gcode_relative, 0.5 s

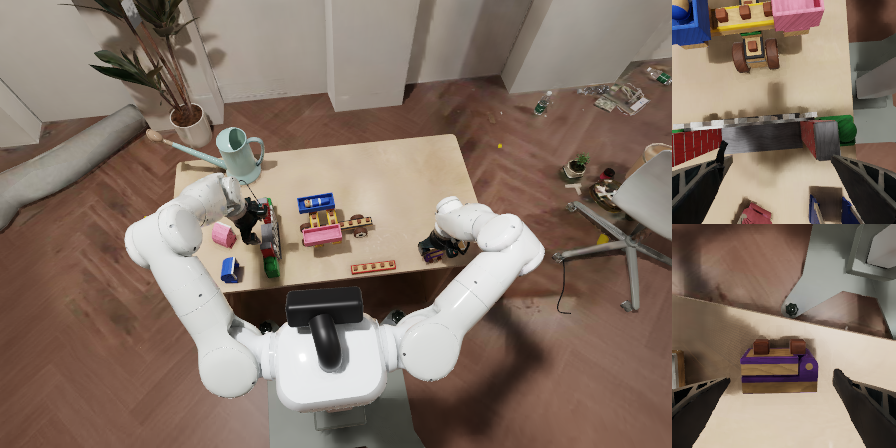R 392 -379 54, 0 0 -100, -25 97 0, 81. L 444 218 184, 1 -23 -97, -100 -1 -1, 79. Camera -138 -21 1304, 46 -1 -89, -6 -100 -2

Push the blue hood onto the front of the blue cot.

T1 G91 G1 X0.0 Y0.0 Z0.0 A0.0 B0.0 C0.0 S82.0
T2 G91 G1 X-40.2 Y63.0 Z-8.7 A2.0 B0.3 C-2.2 S79.1
